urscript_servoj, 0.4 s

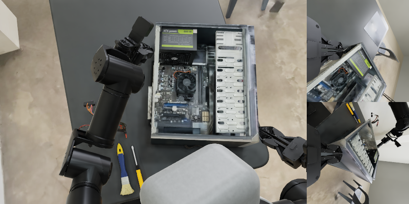R joints 56 -3 -38 -131 -7 7 57, 210 -332 141, 71 42 -57, 52 -86 1, 0. L joints -42 0 -34 -77 -16 66 -45, 588 -43 134, 36 -48 -80, -80 -59 -1, 0. Camera 150 50 1141, 23 -6 -97, -24 -97 0
servoj([0.9790, -0.0510, -0.6668, -2.2829, -0.1175, 0.1226, 0.9993]) # right
rq_move(255) # right
servoj([-0.7415, 0.0073, -0.5911, -1.3399, -0.2824, 1.1554, -0.7883]) # left
rq_move(255) # left

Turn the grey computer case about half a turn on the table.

servoj([1.0880, -0.0930, -0.6015, -2.3122, -0.1559, 0.0694, 0.9002]) # right
servoj([-0.7810, -0.0036, -0.6241, -1.2884, -0.1645, 1.1221, -0.7078]) # left
